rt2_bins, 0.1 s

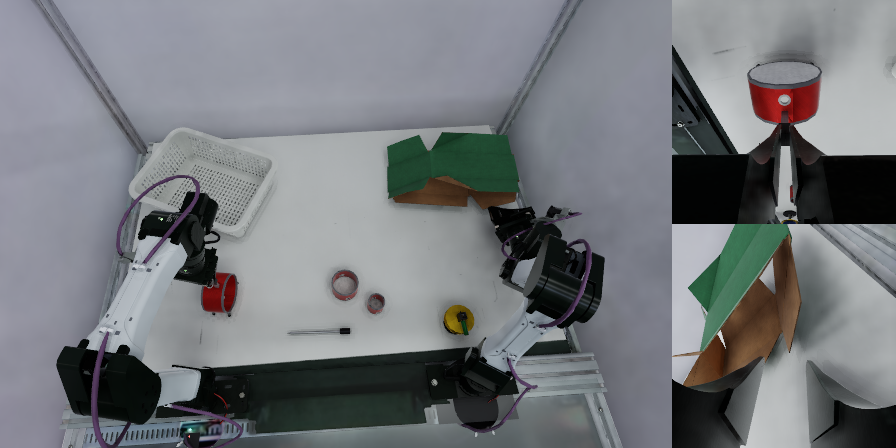R 410 -463 57, 95 -15 -26, -30 -60 -74, 45. L 230 281 154, 6 30 -95, 99 -17 1, 12. Camera -85 13 959, 48 -3 -88, -6 -100 0

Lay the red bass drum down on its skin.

0 128 128 128 128 128 128 129 128 133 127 119 128 140 255
